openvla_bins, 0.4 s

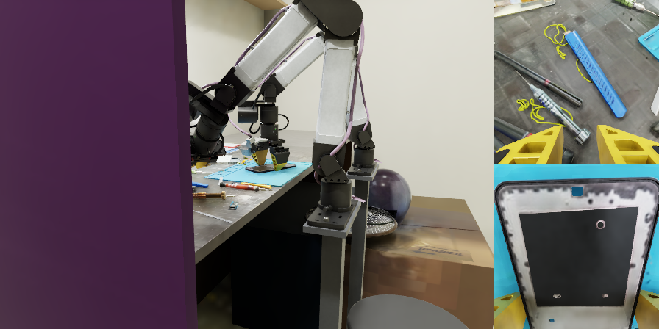R 72 3 1158, 1 98 20, -60 -15 78, 73. L -134 0 886, -37 54 76, 86 -11 50, 23. Camera 250, -1 -98 -20

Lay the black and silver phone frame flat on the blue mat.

126 93 115 126 128 127 169 128 128 128 128 128 128 64
